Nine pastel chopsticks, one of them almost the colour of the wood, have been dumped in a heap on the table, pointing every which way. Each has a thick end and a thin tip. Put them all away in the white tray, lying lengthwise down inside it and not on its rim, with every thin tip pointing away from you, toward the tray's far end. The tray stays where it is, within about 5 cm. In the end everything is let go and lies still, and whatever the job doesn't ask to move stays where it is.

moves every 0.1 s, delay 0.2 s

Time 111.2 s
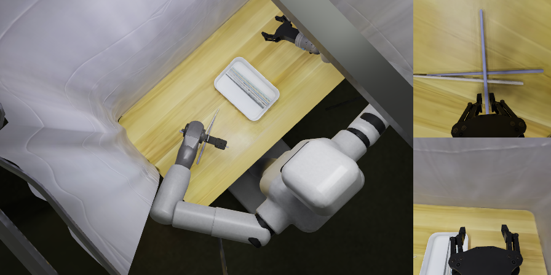C588 R559782369439558554565497576072e672765308 L491858265505600499469501405016e470744203

L501510500
L502507500
L501504500499501499494
L501502500499501499494
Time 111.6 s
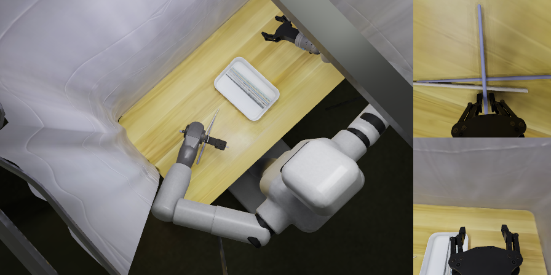C588 R559782369439558554565497576072e672765308 L492863265506600499469501405016e471747204

L500501500500500500486
L501501500500500500489
L501494500500500500493
L502486500500500500494
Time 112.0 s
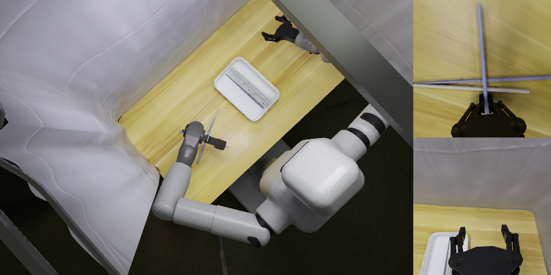C588 R559782369439558554565497576072e672765308 L492863265506600498468500405007e471747204

L501474500500500501494
L500465502501500503494
L500460503502501504494
L501458502503501504494
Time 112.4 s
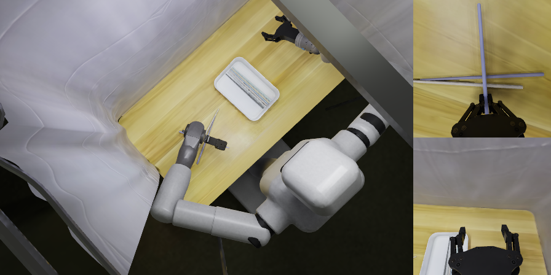C588 R559782369439558554565497576072e672765308 L491855264504600498469499405007e470743202

L501473502502500503494
L501490502
L502499500
L502499500
